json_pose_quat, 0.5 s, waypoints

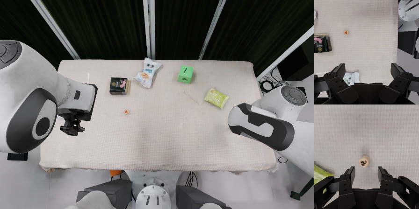R 415 -363 97, 0 0 -100, -100 -3 1, 44. L 330 253 317, 1 0 -100, -100 0 -1, 85. Camera 192 1 853, 35 3 -94, 9 -100 0
{"right": {"position": [0.415, -0.363, 0.097], "rotation": [0.003, 0.718, -0.696, 0.000], "gripper": 0.044}, "left": {"position": [0.330, 0.253, 0.317], "rotation": [0.005, -0.707, 0.707, -0.003], "gripper": 0.085}}

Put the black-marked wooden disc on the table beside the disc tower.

{"right": {"position": [0.422, -0.368, 0.055], "rotation": [0.000, 0.721, -0.693, 0.000]}}
